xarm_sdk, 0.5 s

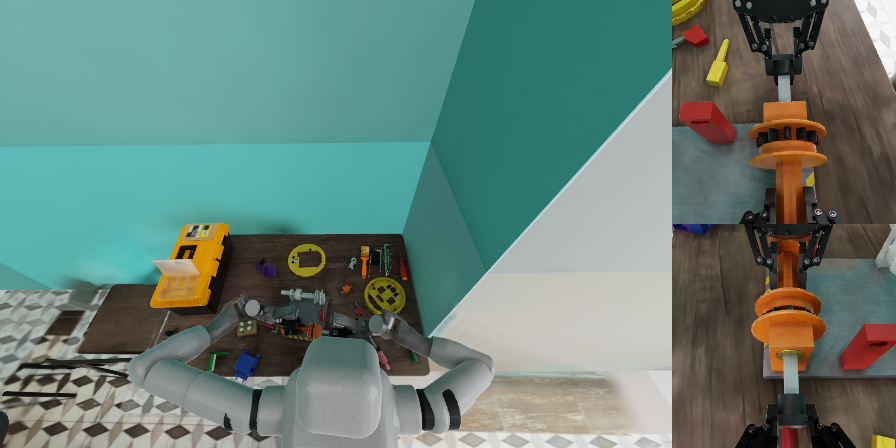R 283 23 63, 10 71 -70, 99 -14 0, 22. L 302 162 70, -9 -70 -71, -99 14 -1, 22. Camera -48 -1 1192, 64 1 -77, 0 -100 -1
right.set_servo_cartesian([283.0, 22.7, 62.6, 179.8, -45.4, 82.0])
right.set_gripper_position(266)
left.set_servo_cartesian([301.8, 162.2, 69.6, -179.2, -44.8, -98.8])
left.set_gripper_position(265)

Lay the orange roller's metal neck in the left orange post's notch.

right.set_servo_cartesian([284.4, 34.4, 62.5, 179.7, -45.6, 82.3])
right.set_gripper_position(0)
left.set_servo_cartesian([301.8, 162.2, 69.6, -179.1, -44.7, -98.8])
left.set_gripper_position(0)
